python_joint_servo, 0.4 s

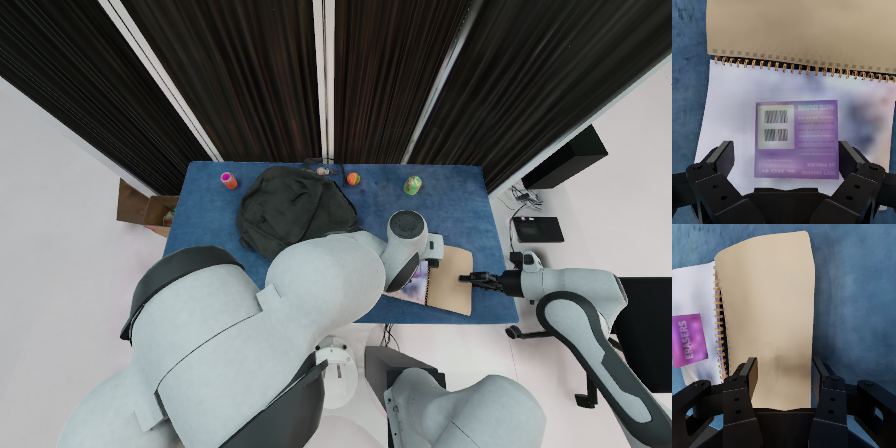R joints 47 -77 -108 -142 -54 120 -43, 327 -430 35, 14 60 -79, -17 -77 -62, 45. L joints -39 27 -12 -124 -16 162 16, 378 -232 58, -1 -27 -96, -100 8 -2, 85. Camera 187 1 848, 36 0 -93, 4 -100 1
right.servo_j([0.819, -1.341, -1.893, -2.471, -0.948, 2.087, -0.759])
right.gripper.move(0.045)
left.servo_j([-0.679, 0.474, -0.207, -2.162, -0.286, 2.821, 0.276])
left.gripper.move(0.085)

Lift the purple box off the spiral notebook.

left.servo_j([-0.666, 0.400, -0.211, -2.205, -0.292, 2.769, 0.277])
